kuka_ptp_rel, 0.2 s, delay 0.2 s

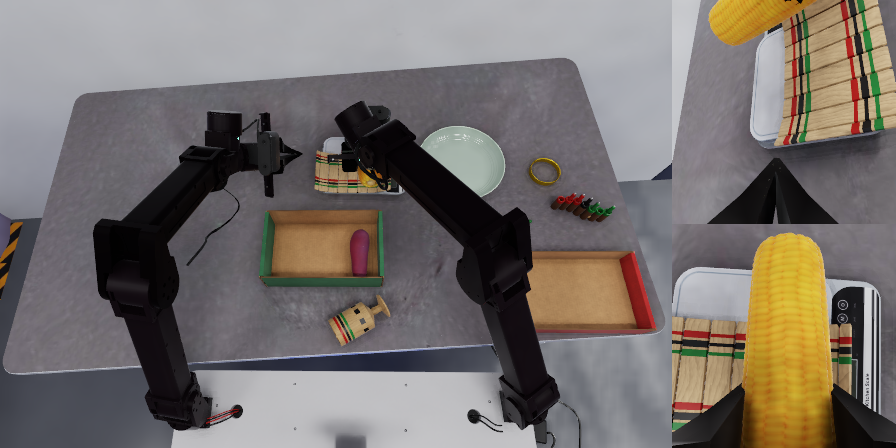R joints 32 132 119 -50 16 28, 496 -52 109, 50 1 -86, 0 -100 -1, 41. L joints -10 121 92 -17 39 82, 512 106 115, 40 -72 -57, -80 3 -59, 0. Camera 0 -14 878, 41 4 -91, -2 -100 -5

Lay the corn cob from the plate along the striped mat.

R: PTP_REL {A1 1.65, A2 3.97, A3 5.34, A4 -2.30, A5 1.00, A6 2.58}
R: GRIP(35.2)
